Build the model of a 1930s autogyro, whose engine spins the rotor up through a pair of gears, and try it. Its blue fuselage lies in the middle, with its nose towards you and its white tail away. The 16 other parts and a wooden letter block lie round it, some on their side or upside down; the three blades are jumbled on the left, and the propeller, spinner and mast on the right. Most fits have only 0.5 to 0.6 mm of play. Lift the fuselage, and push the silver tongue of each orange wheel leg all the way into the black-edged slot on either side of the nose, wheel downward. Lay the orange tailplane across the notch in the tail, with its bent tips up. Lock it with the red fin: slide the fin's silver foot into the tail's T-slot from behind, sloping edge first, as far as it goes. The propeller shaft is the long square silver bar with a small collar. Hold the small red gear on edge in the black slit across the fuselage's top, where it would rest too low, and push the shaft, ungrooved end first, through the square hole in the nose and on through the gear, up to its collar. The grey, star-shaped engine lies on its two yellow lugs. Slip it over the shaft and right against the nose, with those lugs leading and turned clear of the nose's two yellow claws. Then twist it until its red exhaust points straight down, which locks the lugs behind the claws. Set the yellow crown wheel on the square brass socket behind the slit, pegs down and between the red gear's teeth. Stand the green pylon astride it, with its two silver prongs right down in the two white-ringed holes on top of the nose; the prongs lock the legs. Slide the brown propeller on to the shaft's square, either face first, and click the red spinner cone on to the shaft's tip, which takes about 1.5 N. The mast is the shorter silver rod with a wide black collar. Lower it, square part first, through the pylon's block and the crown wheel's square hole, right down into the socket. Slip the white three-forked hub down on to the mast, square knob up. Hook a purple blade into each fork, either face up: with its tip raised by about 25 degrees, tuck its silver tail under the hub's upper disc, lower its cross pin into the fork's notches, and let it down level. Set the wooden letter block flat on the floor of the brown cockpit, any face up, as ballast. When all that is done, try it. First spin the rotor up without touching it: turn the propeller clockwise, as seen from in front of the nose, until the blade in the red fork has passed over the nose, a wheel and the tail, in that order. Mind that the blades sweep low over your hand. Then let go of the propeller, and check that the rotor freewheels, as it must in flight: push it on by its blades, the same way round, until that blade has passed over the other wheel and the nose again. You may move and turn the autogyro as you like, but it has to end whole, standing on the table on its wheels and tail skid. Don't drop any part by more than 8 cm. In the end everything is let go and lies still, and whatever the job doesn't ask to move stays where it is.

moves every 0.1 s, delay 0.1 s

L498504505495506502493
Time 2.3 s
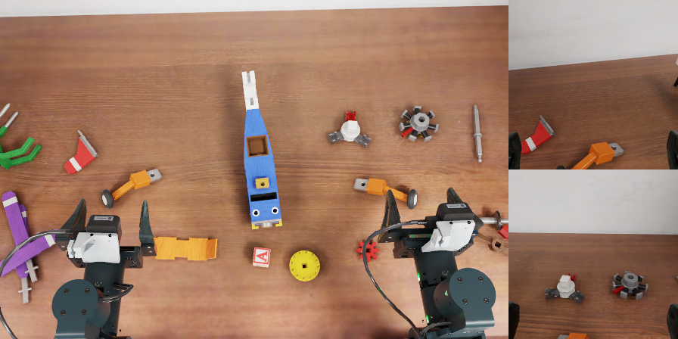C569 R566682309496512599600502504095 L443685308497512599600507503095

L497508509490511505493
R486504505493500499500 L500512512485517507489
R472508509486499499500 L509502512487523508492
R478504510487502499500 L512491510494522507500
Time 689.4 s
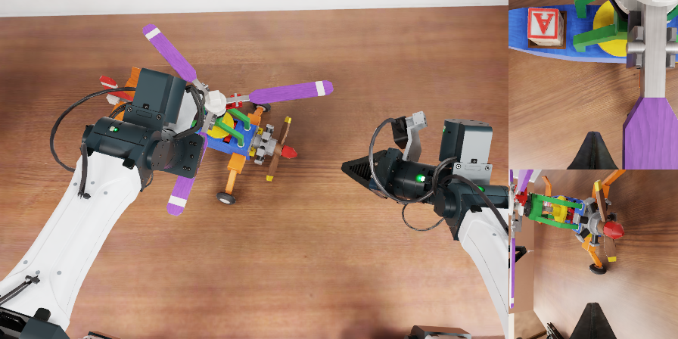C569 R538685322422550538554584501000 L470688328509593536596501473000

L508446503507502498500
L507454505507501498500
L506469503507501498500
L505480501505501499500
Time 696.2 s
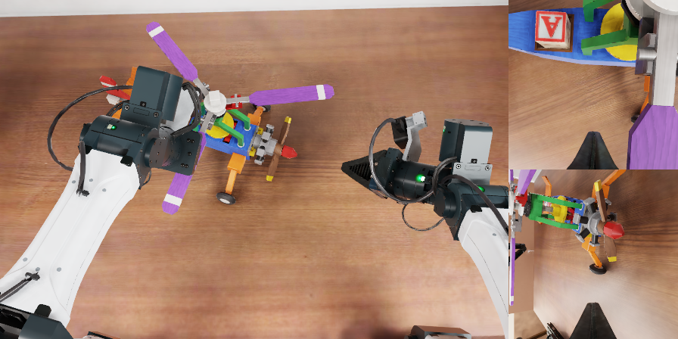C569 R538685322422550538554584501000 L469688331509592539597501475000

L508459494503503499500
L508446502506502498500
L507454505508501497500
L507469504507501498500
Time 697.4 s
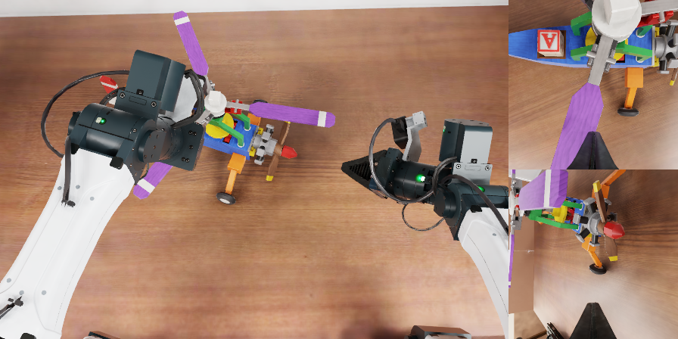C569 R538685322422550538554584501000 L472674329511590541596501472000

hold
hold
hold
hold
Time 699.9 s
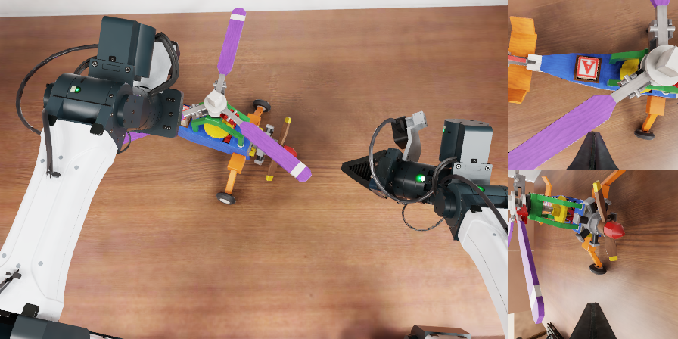C569 R538685322422550538554584501000 L464670339507589545599501483000

L493522505496498501500
L493521503496498501500
L494521501495499501500
L494521499495499501500
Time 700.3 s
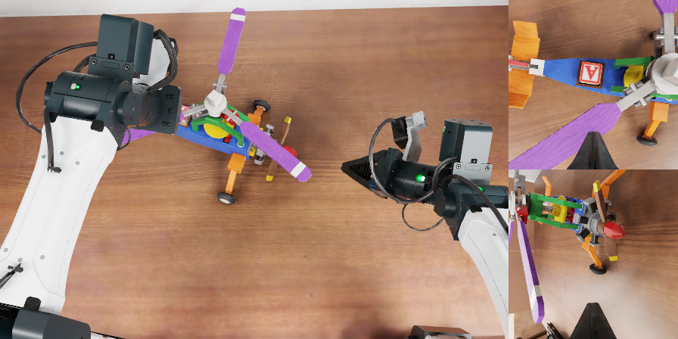C569 R538685322422550538554584501000 L463670341507588546599501484000

L494520499495499501500
L494520499495499501500
L494519499495499501500
L496516499496499501500
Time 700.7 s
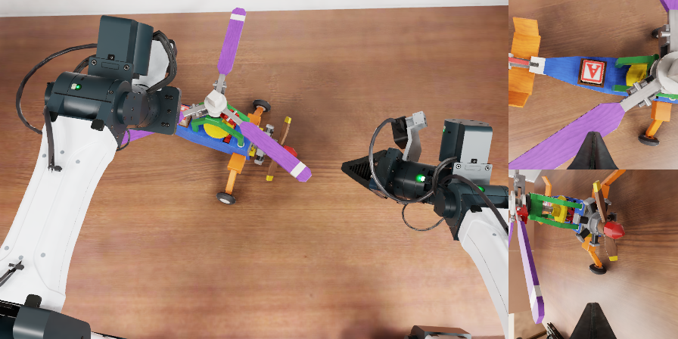C569 R538685322422550538554584501000 L462672341506589545599501485000

L498510500
L499504500
hold
hold
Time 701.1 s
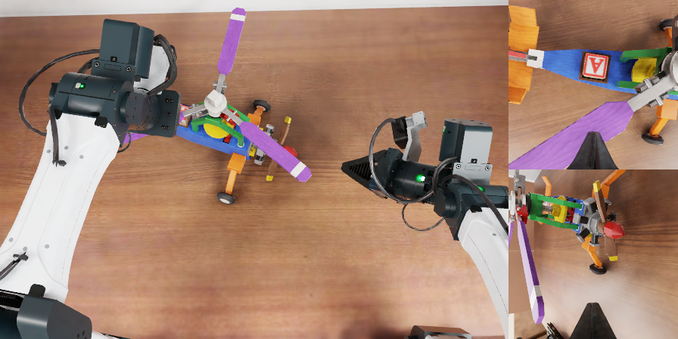C569 R538685322422550538554584501000 L462675341506590542599501485000

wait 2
L498489512
L496478524500498500500
L496490529
L497507526504498499500
L498520515
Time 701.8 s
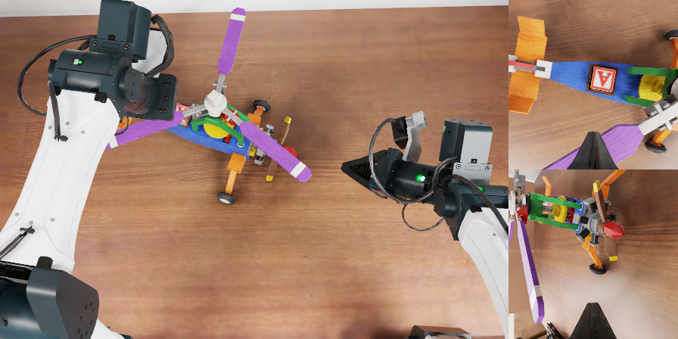C569 R538685322422550538554584501000 L460674348504591542599501488000

L499528504
L501528494
L502524490
L504512480499502500500
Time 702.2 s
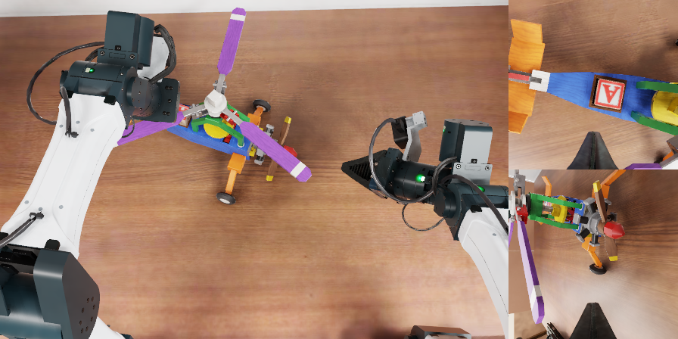C569 R538685322422550538554584501000 L460684350504591542599501489000

L506499472501503500500
L512488467503505499500
L518482468505507499500
L522484472505508499500
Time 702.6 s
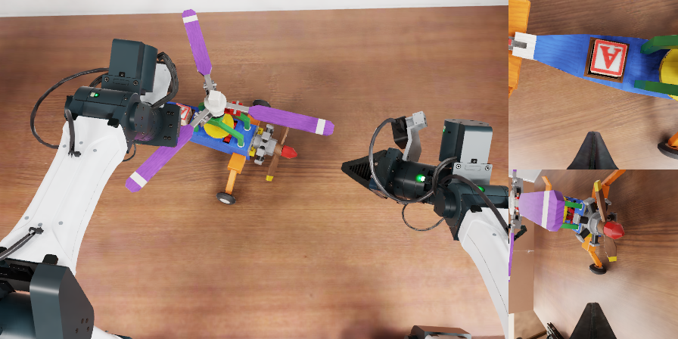C569 R538685322422550538554584501000 L461689339505592539599501486000

L522489475504508499500
L520491481503507499500
L518491484503507499500
L517490487503507499500
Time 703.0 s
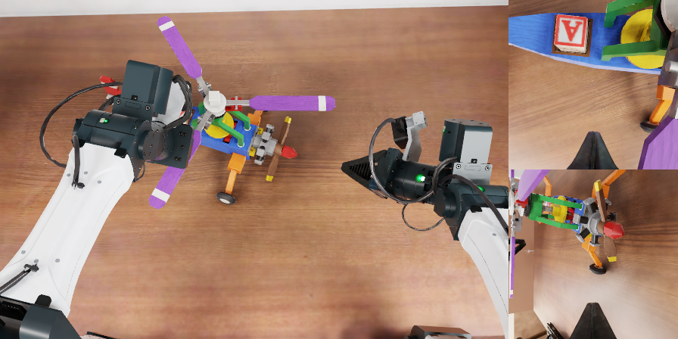C569 R538685322422550538554584501000 L466688333507592539598501479000

L517489488503507499500
L516479490503506499500
L513471491503505499500
L509459495503504499500
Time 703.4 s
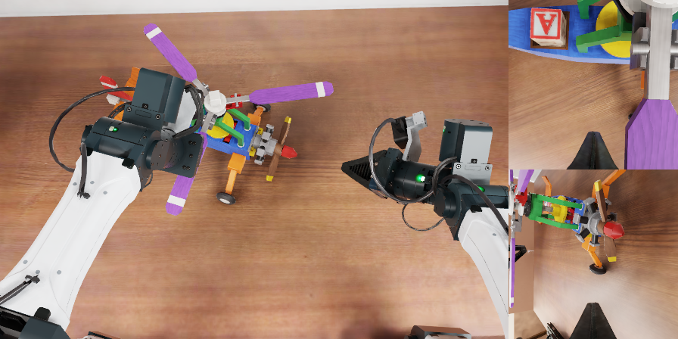C569 R538685322422550538554584501000 L470688329509592538597501475000

L508445502506503498500
L508453505508502498500
L507469504507502498500
L506481500504502499500
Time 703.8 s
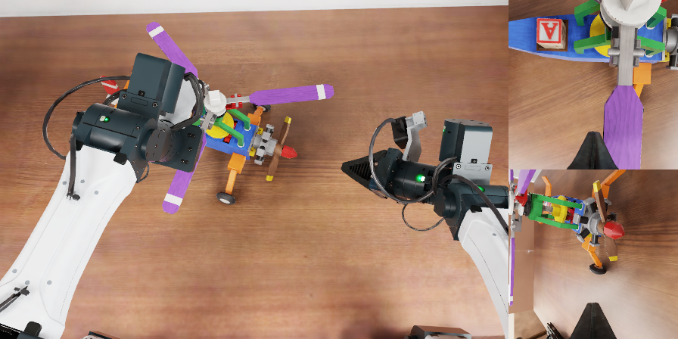C569 R538685322422550538554584501000 L471679329510592538596501473000

L505482500504502499500
L505482501505502498500
L505483501505502498500
L504485500504501499500
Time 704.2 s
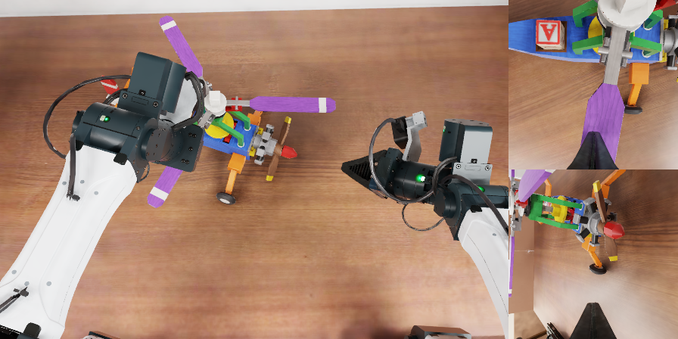C569 R538685322422550538554584501000 L471678329510592539596501473000

L503488500503501499500
L501493500
hold
hold
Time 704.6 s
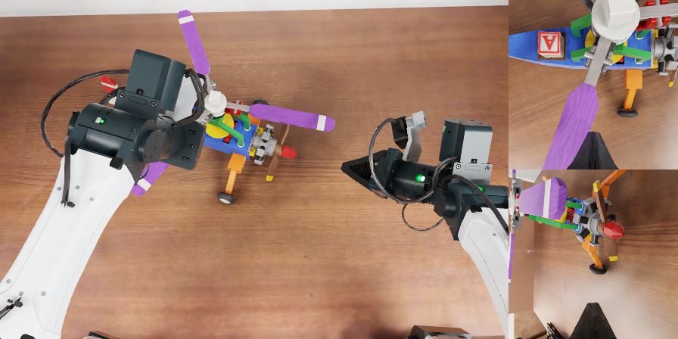C569 R538685322422550538554584501000 L472674329511590541596501472000

hold
hold
hold
hold
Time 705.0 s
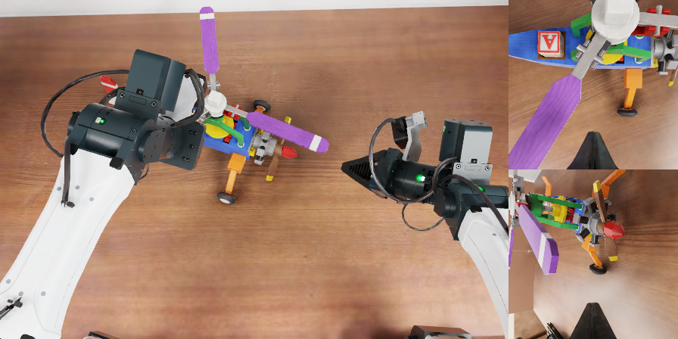C569 R538685322422550538554584501000 L472674329511590541596501472000

hold
hold
hold
hold
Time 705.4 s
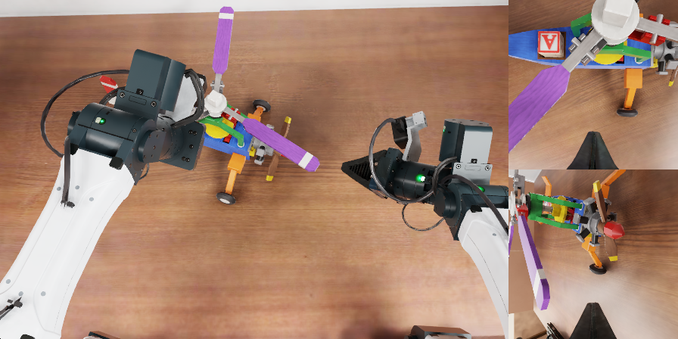C569 R538685322422550538554584501000 L472674329511590541596501472000

hold
hold
hold
hold
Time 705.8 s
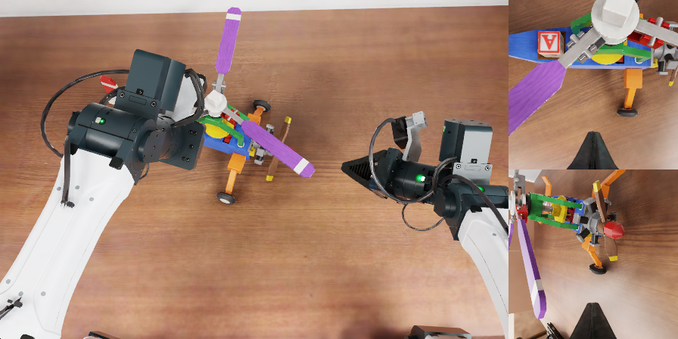C569 R538685322422550538554584501000 L472674329511590541596501472000

L493491508500497500500
L485480516500495500500
L481487524501493500500
L481503524499493500500
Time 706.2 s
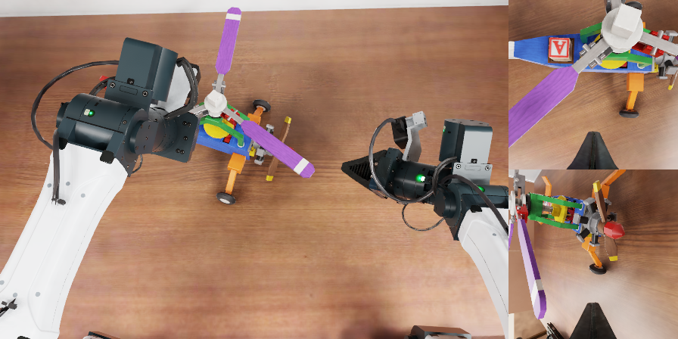C569 R538685322422550538554584501000 L470668331510590543597501475000

L484515519497494501500
L488514516497495500500
L491513514499496500500
L493512512500497500500
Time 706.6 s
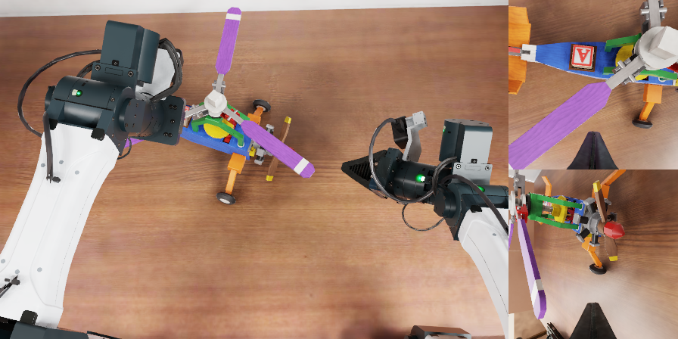C569 R538685322422550538554584501000 L464670336507590542598501481000

L495514510
L495518507497498500500
L494521507497497501500
L494522506496497501500
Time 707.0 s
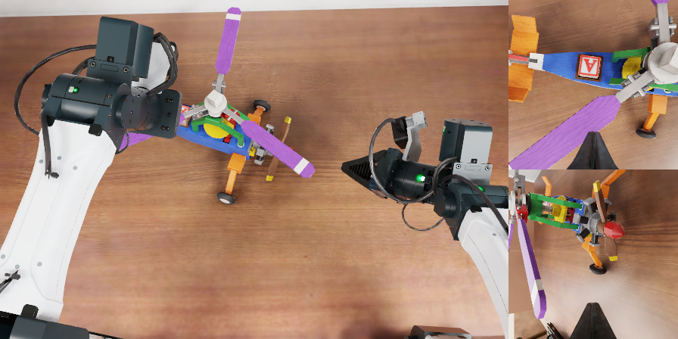C569 R538685322422550538554584501000 L463670339507589545599501483000

L494523504496498501500
L495523502495498500500
L496521500495498500500
L498520499495499500500
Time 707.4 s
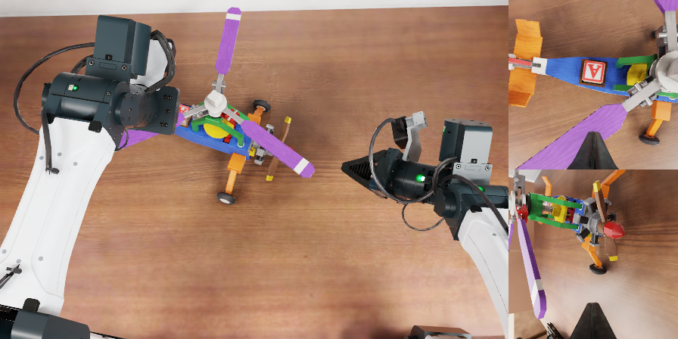C569 R538685322422550538554584501000 L462670341506588546599501484000

L498520499495499501500
L498520499495499501500
L498520499495499501500
L498516499496499500500
L498509500
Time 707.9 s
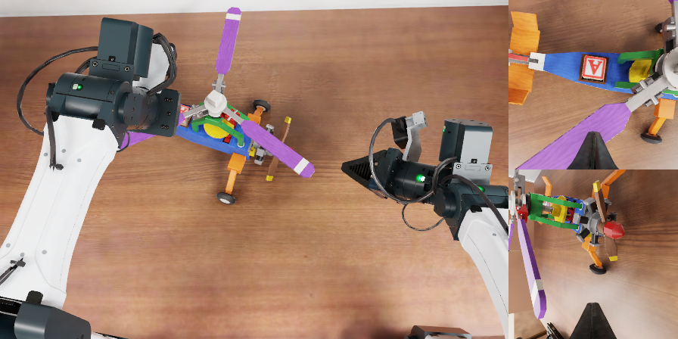C569 R538685322422550538554584501000 L462674341506590543599501484000

L499503500
hold
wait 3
L498489511500499500500
L496478521500498500500
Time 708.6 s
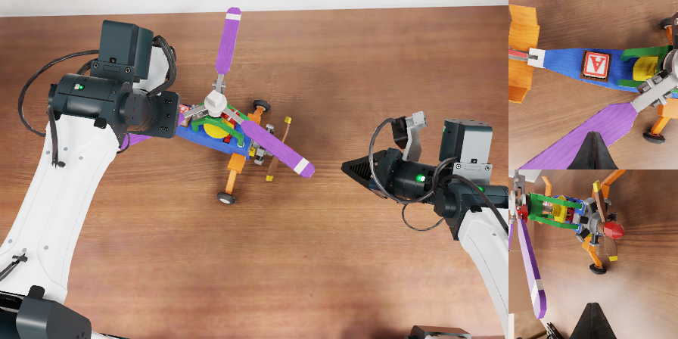C569 R538685322422550538554584501000 L461676341505591541599501485000

L495490526501497500500
L496507525504497499500
L498520515502498500500
L498527504
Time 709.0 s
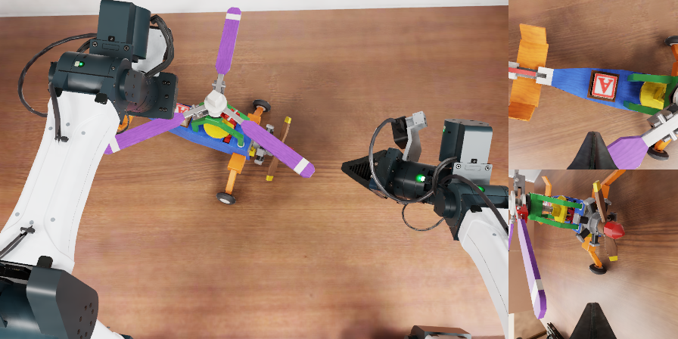C569 R538685322422550538554584501000 L460675348504590544599501487000

L500528495
L500525492499500500500
L503514482500501500500
L505501473501503500500
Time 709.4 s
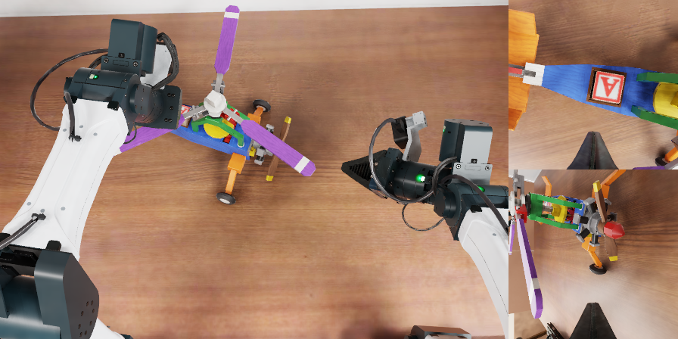C569 R538685322422550538554584501000 L460687348504591541599501488000

L510489468503504500500
L516482469505506499500
L521485473505508499500
L520489477503507499500
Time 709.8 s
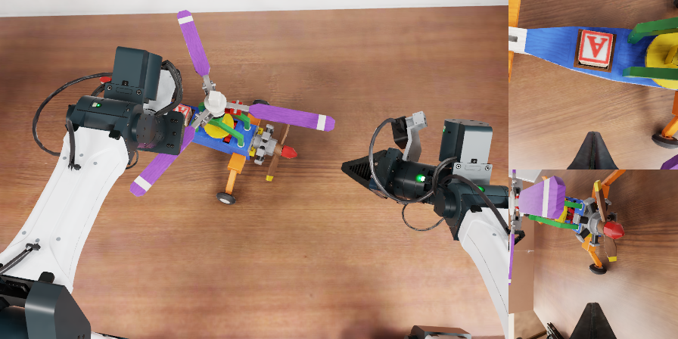C569 R538685322422550538554584501000 L462688338505592540599501484000

L519491482503507499500
L517491485503506499500
L517490486503506499500
L517489488503506499500
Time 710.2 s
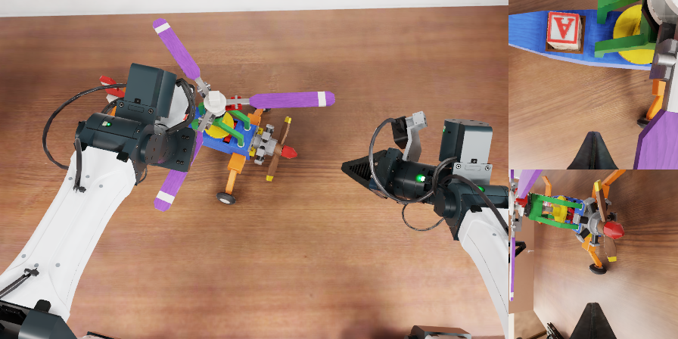C569 R538685322422550538554584501000 L467688332508592539597501477000

L515480490503505499500
L511471492502504499500
L507459495503503499500
L507446503506502498500
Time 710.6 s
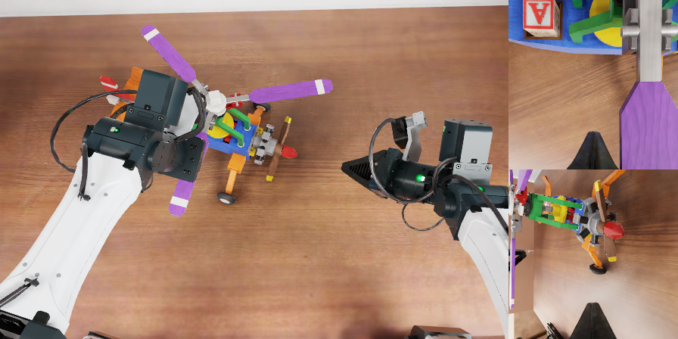C569 R538685322422550538554584501000 L470685327509593536596501473000

L507456505507501498500
L507470504506501498500
L505482501504501499500
L504484501504501499500
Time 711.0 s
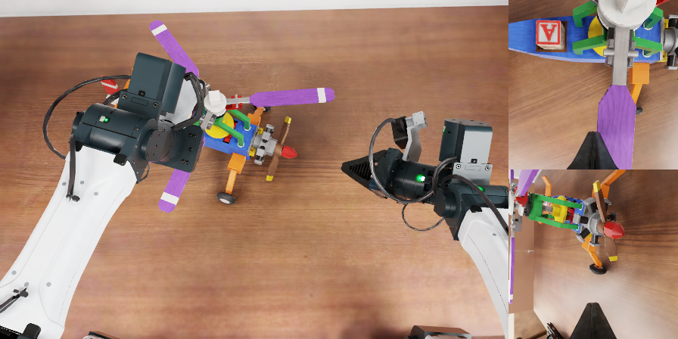C569 R538685322422550538554584501000 L471678329510592538596501473000

L504483501504501499500
L504484501504501499500
L503486501504501499500
L502490500503500499500
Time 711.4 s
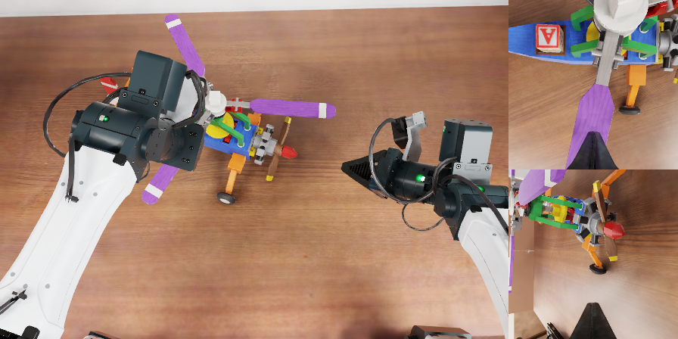C569 R538685322422550538554584501000 L472676329510591539596501472000

L501493500
L500496500
hold
hold
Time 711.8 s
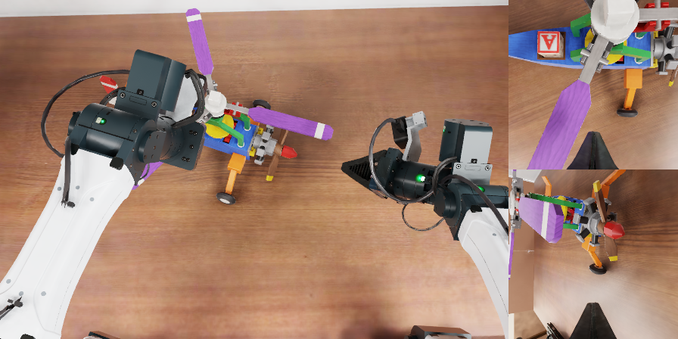C569 R538685322422550538554584501000 L472674329511590541596501472000

hold
hold
hold
hold
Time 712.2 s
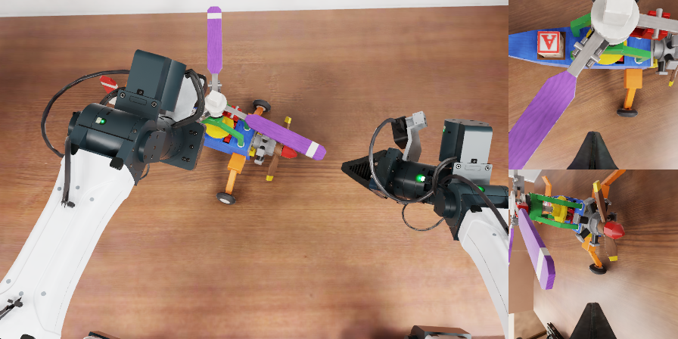C569 R538685322422550538554584501000 L472674329511590541596501472000

hold
hold
hold
hold
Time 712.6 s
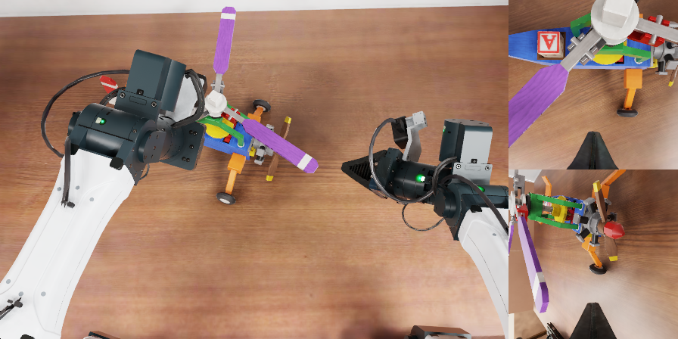C569 R538685322422550538554584501000 L472674329511590541596501472000

hold
hold
hold
L491490511500497500500
L482479521500494500500
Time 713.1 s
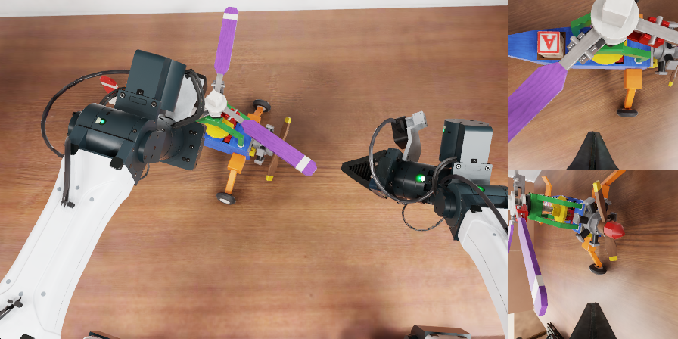C569 R538685322422550538554584501000 L472673329511591541596501472000

L479486530501492500500
L480505530499493501500
L484518523496494501500
L487517520496495501500
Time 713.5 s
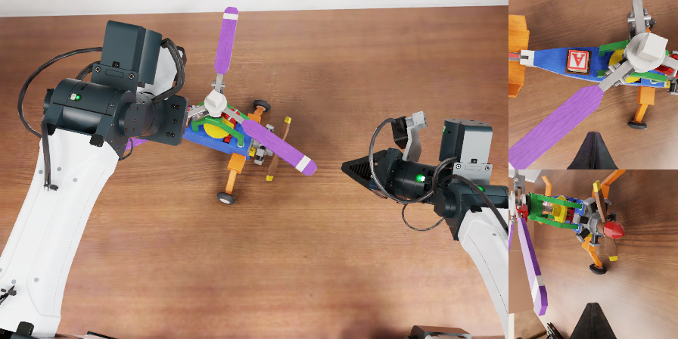C569 R538685322422550538554584501000 L465669337508590543598501481000

L491514518498497500500
L493514515499498500500
L494515513
L495517510498498501500
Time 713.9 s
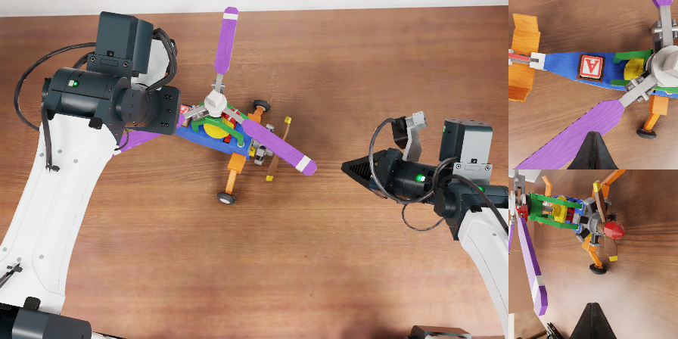C569 R538685322422550538554584501000 L463670340506590544599501484000

L496519509497498501500
L495520509497499501500
L494522508496498501500
L495521506496499501500
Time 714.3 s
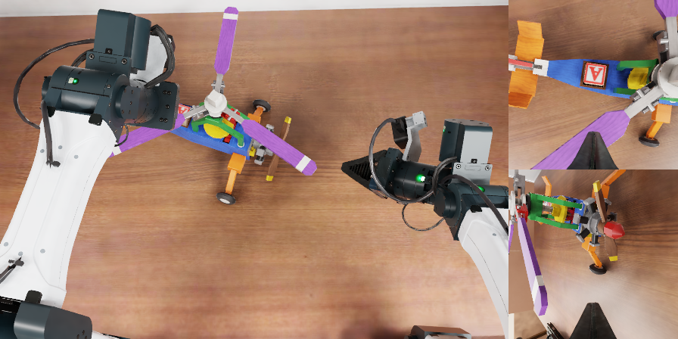C569 R538685322422550538554584501000 L462670342506589546599501486000

L497520503496499501500
L498519502496500501500
L497520501495500501500
L497520501495500501500
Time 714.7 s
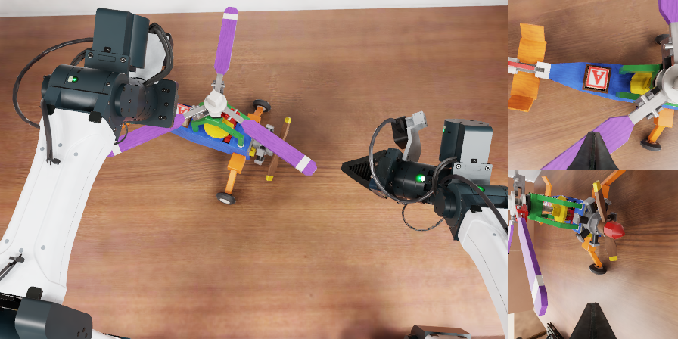C569 R538685322422550538554584501000 L461670343506589546599501486000

L497520501495500501500
L498518500496500501500
L499511500
L500504500
